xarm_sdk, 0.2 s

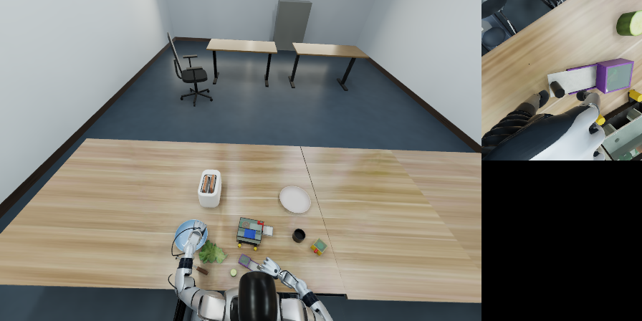R 182 -76 48, 15 28 -95, 46 83 32, 35, tips 8 74 136, 9 123 135, -5 80 89, -20 82 88, -33 86 82. L 340 281 80, -8 12 -99, 99 -11 -9, 57, tips -9 66 135, -11 138 132, 7 81 87, 20 83 85, 34 87 79. Camera -50 65 1147, 68 1 -74, 6 -100 3
right.set_servo_cartesian([182.3, -76.2, 47.6, 161.5, -0.2, 151.2])
right.set_gripper_position(323)
right.move_thumb(8.2, 73.6, 135.5)
right.move_index(8.5, 123.2, 135.3)
right.move_middle(-5.3, 79.5, 89.2)
right.move_ring(-19.7, 81.9, 87.6)
right.move_little(-33.4, 85.6, 81.9)
left.set_servo_cartesian([339.7, 281.4, 80.5, -174.5, -6.6, 83.3])
left.set_gripper_position(517)
left.move_thumb(-8.6, 65.6, 135.4)
left.move_index(-11.3, 138.3, 131.6)
left.move_middle(6.8, 81.0, 87.0)
left.move_ring(20.2, 82.7, 84.8)
left.move_little(34.1, 87.2, 78.7)

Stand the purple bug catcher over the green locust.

right.set_servo_cartesian([182.3, -76.3, 47.5, 161.5, -0.2, 151.2])
right.set_gripper_position(316)
right.move_thumb(8.3, 73.5, 135.6)
left.set_servo_cartesian([325.6, 249.0, 89.1, -175.6, -5.7, 79.5])
left.set_gripper_position(589)
left.move_thumb(-9.0, 64.6, 135.5)
left.move_index(-11.7, 139.6, 131.3)
